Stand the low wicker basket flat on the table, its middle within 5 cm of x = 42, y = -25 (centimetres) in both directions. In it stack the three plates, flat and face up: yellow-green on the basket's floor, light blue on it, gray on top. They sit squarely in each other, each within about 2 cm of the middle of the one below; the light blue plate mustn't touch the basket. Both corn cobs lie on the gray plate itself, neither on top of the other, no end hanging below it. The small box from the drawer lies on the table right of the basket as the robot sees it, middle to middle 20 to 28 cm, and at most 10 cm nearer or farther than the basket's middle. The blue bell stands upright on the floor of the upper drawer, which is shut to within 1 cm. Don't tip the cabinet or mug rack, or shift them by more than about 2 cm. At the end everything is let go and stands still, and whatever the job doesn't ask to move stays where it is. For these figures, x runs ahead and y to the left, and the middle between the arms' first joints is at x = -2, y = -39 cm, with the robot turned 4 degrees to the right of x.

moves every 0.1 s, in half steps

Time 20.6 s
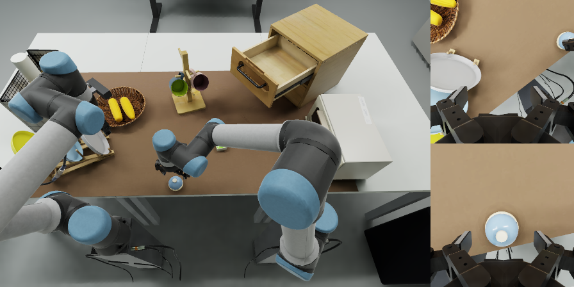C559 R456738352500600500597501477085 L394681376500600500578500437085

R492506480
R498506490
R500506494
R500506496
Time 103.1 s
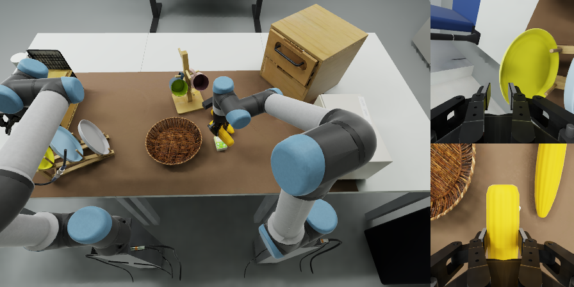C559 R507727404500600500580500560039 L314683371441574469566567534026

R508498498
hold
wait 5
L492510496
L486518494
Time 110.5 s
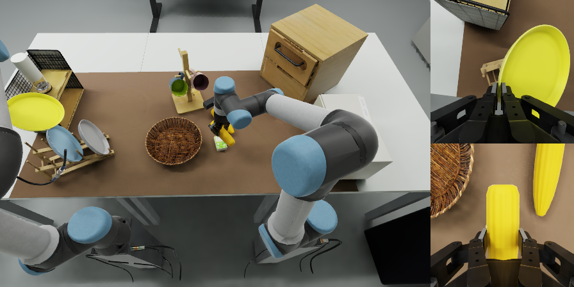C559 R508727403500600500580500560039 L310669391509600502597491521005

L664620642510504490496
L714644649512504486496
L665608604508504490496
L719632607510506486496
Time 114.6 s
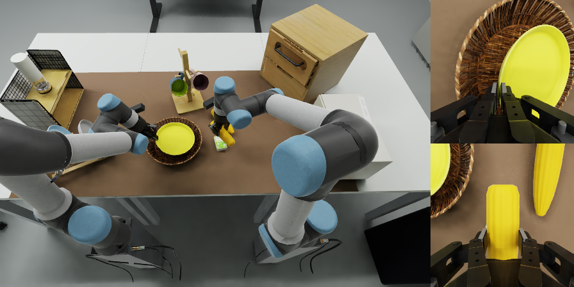C559 R508727403500600500580500560039 L429738401542591504590458509005

L496548498
L496536498498498498514
L496526498498498500513
L498516498500498500513
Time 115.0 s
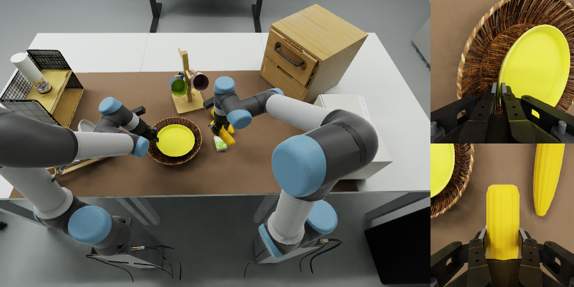C559 R508727403500600500580500560039 L429742401542590505590457510009

L498510498500500500513
L498508498
L498506498
L498506498
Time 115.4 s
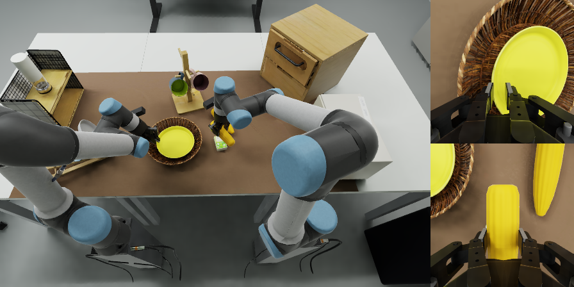C559 R508727403500600500580500560039 L429743401542590505590457510018

L498504498
hold
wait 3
L496488500
L490478500
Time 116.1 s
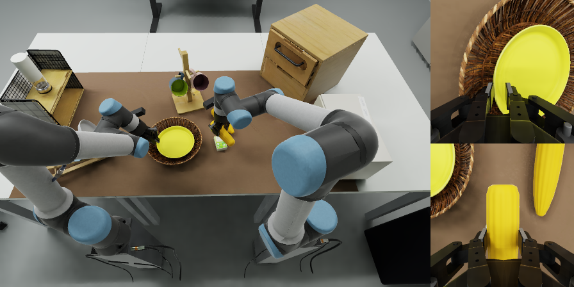C559 R508727403500600500580500560039 L428743401542591504590457510018

L486466500
L484462500
L486456502500500500508
L488452502500500500508
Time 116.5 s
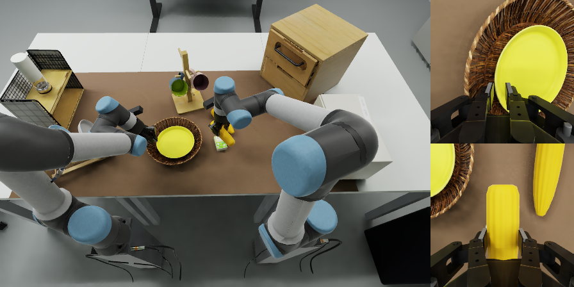C559 R508727403500600500580500560039 L426740400542591504590458510018

L490448502500500500508
L490446502502500500508
L492444502
L492444504
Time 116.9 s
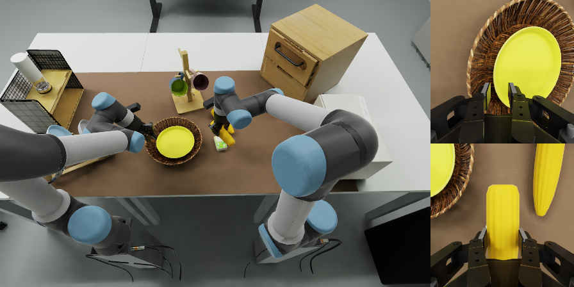C559 R508727403500600500580500560039 L425734400542591504590458510026

L494454504
L496464504
L498476504
L500484504
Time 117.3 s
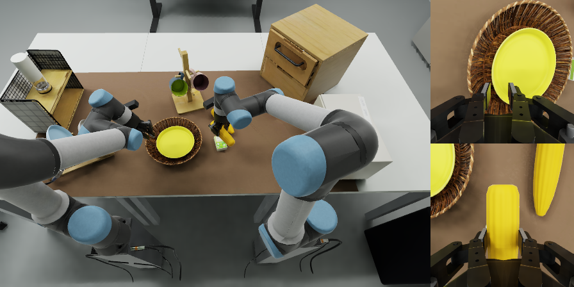C559 R508727403500600500580500560039 L424731400542591504590458510026

L500488504
L500490504
L500492504
L500494504
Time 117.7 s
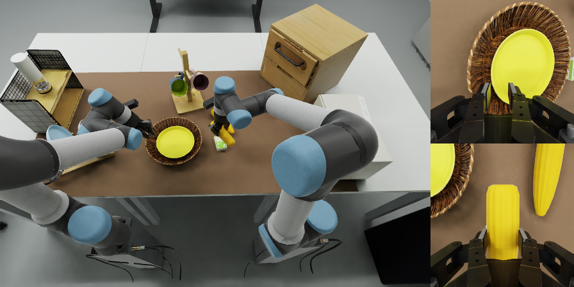C559 R508727403500600500580500560039 L424729400542591504590458510026

hold
hold
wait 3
L496504500498498502500
L486504502496496506500
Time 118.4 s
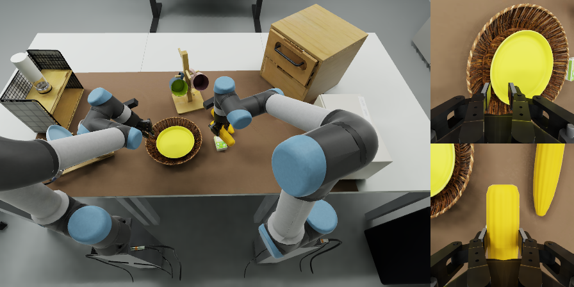C559 R508727403500600500580500560039 L424729400542591505590458510026

L468504506492492514500
L448502511488486524500
L424498513486482534500
L400490513481478542500
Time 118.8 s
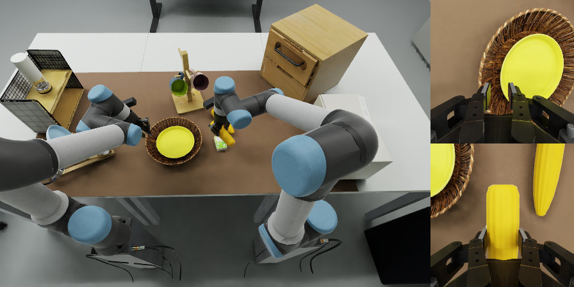C559 R508727403500600500580500560039 L419729402534594502593466516026

L376480510479474552500
L356466504477472558500
L338450496475472564500
L324432486475472570500
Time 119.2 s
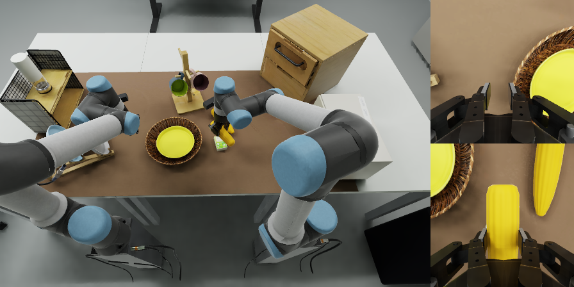C559 R508727403500600500580500560039 L402726402512599496595490528026

L314414474473474574500
L308394465473476576500
L307378457475478576500
L311362452475482574500
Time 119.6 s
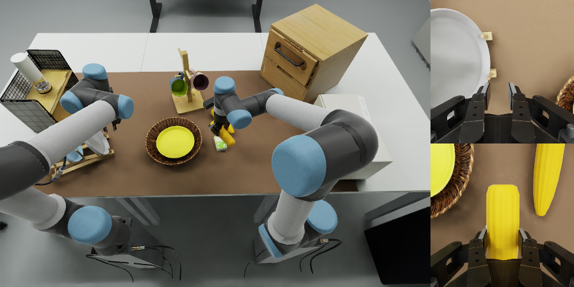C559 R508727403500600500580500560039 L380715399482597484590523537026

L319354448477486572500
L331348446479490566500
L347350448481494562500
L365358452483496554500
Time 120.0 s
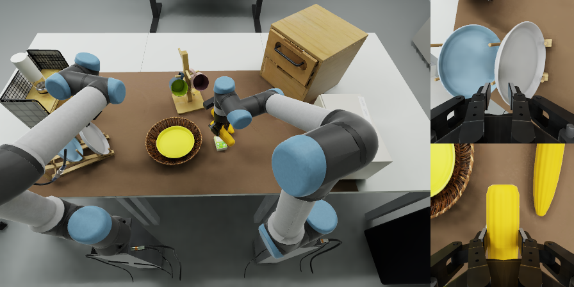C559 R508727403500600500580500560039 L359698393457586474578550538026

L387374459485498546500
L410394467488500538500
L436422475492500528500
L460448483496500518500
